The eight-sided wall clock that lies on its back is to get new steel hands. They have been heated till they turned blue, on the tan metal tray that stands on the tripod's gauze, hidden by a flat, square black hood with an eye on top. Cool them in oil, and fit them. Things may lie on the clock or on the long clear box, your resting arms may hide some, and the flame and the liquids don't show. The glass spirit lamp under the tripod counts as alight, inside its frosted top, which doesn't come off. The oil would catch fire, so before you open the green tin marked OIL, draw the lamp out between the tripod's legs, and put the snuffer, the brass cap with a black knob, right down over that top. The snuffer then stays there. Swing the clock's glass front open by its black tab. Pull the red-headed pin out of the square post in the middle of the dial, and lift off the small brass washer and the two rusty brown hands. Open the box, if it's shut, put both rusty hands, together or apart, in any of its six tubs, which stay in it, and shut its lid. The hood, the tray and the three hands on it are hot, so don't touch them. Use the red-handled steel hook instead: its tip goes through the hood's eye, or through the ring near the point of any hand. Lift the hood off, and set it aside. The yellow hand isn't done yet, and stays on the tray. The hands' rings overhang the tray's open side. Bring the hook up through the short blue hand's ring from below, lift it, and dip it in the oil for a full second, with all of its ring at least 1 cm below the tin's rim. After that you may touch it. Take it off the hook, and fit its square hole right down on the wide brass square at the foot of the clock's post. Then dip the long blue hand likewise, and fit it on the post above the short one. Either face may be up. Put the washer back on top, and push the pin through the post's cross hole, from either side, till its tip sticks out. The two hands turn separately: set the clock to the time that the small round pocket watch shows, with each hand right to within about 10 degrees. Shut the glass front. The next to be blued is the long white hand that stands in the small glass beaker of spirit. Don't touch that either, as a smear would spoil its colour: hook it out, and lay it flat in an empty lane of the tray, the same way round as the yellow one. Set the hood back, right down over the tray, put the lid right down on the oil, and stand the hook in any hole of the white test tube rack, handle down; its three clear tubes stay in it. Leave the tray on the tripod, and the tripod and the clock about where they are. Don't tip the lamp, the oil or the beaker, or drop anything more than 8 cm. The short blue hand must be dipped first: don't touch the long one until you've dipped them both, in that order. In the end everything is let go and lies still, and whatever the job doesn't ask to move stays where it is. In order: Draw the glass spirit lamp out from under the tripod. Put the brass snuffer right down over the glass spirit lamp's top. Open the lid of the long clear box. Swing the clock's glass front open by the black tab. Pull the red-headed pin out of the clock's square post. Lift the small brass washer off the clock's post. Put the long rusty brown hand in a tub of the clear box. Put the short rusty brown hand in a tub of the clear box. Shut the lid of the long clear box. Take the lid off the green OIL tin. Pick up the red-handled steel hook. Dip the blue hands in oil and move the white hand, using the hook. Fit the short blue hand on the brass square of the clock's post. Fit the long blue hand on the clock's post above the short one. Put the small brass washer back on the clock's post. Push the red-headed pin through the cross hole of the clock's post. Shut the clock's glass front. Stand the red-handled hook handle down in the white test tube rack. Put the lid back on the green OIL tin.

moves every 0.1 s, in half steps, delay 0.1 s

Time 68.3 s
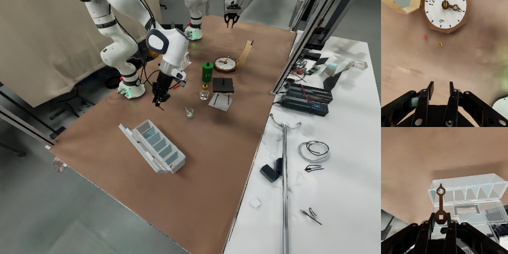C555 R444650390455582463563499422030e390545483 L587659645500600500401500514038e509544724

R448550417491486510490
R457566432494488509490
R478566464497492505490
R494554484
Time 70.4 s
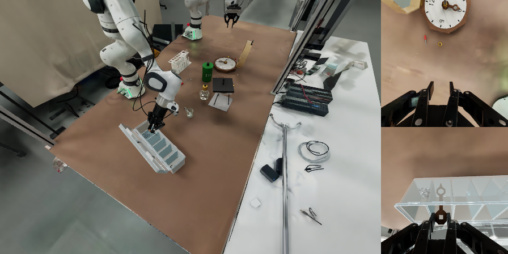C555 R435687377453576456568500427030e408552466 L587659645500600500401500514038e509544724

R502498500500500500513
R500500502500500500513
R500500502500500500506
hold
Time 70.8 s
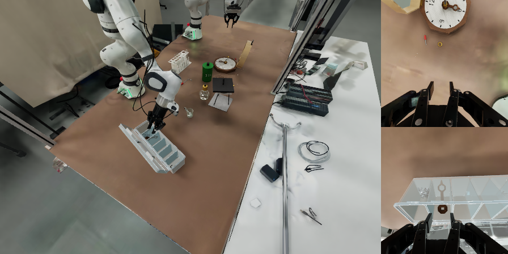C555 R435687377453576456568500427043e408552466 L587659645500600500401500514038e509544724

hold
hold
R502472507502502499500
R507444512
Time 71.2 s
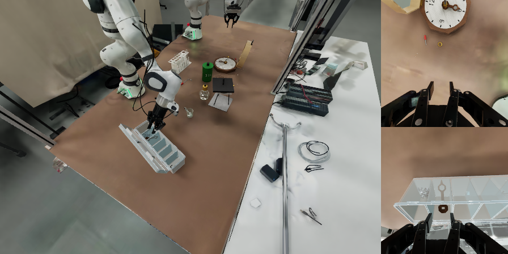C555 R435686377453577456568499427043e406550468 L587659645500600500401500514038e509544724

R528426546508506494500
R547436577511512488500
R561450597514514485500
R560456593514514485500
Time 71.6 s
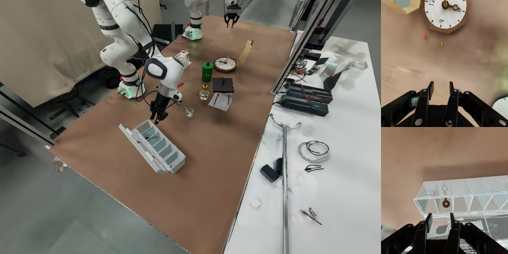C555 R444672390457583464563498422043e398547476 L587659645500600500401500514038e509544724

R560462593516516483500
R561464595516516483500
R565466596514514483500
R565472598512514482500
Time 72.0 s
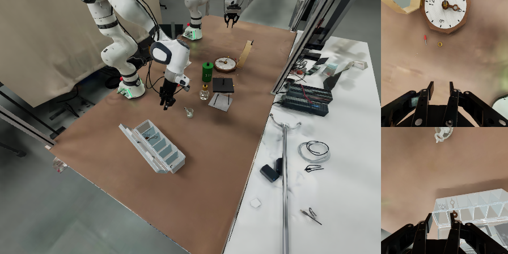C555 R458664410466591477554499416043e393545482 L587659645500600500401500514038e509544724

R563476598512516482500
R565476596513516481500
R565480596511516480500
R565484598511516480500
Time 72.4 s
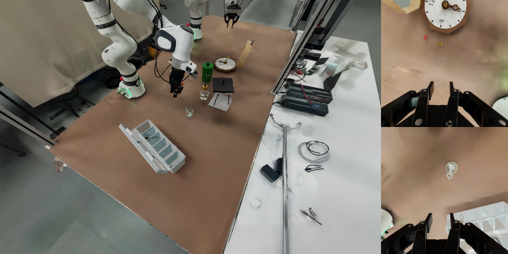C555 R472659430478597488543499410043e389545486 L587659645500600500401500514038e509544724

R567490598509516480500
R569492599509516480500
R567494598509516480500
R569496599510516478500
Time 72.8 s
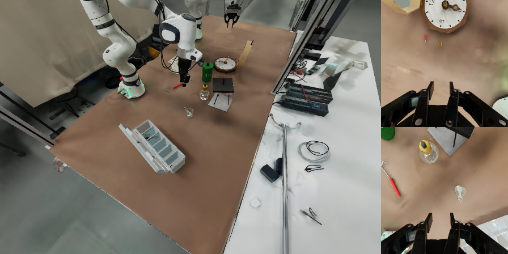C555 R486657451491600496532499405043e387545488 L587659645500600500401500514038e509544724

R567498597508514477500
R567500598508514477500
R567502598506516477500
R569504597505516479500
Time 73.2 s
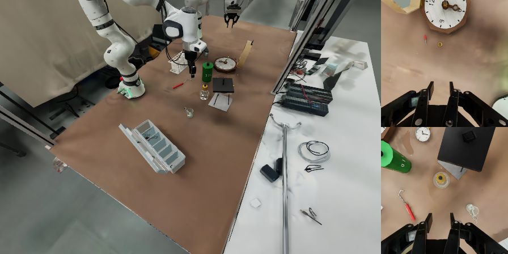C555 R501656471509600501522499402043e387545490 L587659645500600500401500514038e509544724

R569508599505516479500
R571508597505516479500
R570510595504516476500
R569510597501516478500
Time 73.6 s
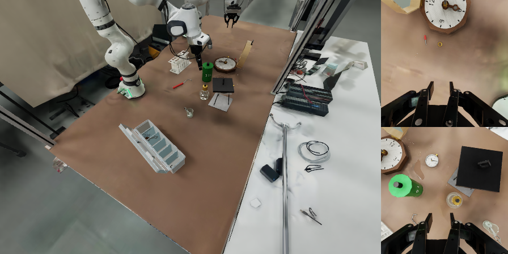C555 R516657492525597502510500401043e392545491 L587659645500600500401500514038e509544724

R570514595501516478500
R570516593501516478500
R571518591499516477500
R566518584497516479500
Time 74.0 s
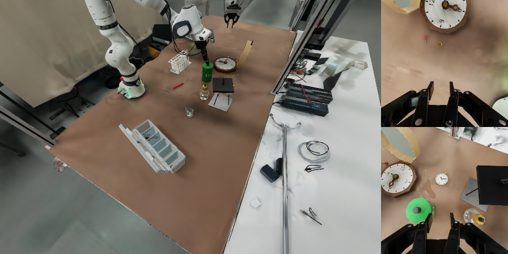C555 R529660512541591500499500400043e401546493 L587659645500600500401500514038e509544724

R545510550499510487500
R543510543499508487500
R531506534500508490500
R541518561497510485500
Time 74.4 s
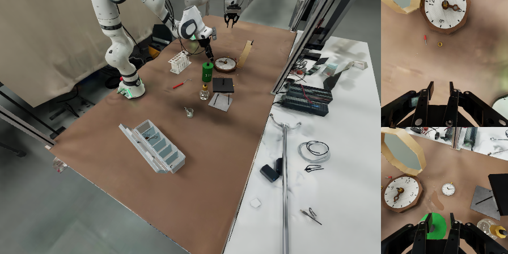C555 R538662524550587496492500400043e411549493 L587659645500600500401500514038e509544724

R534514537498508489500
R549518559497510485500
R560526574498514481500
R573534596495516476500e589552530
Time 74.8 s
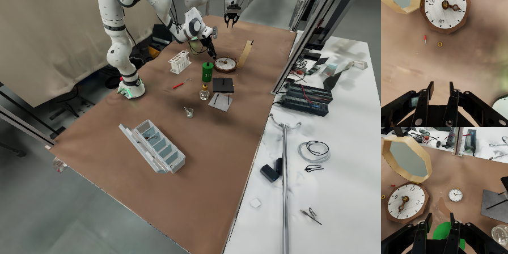C555 R547666536558581491485500401042e422555496 L587659645500600500401500514038e509544724

R576538593493516478500e588560538
R574534584495516478500
R569540589495516478500
R567546590493516478500
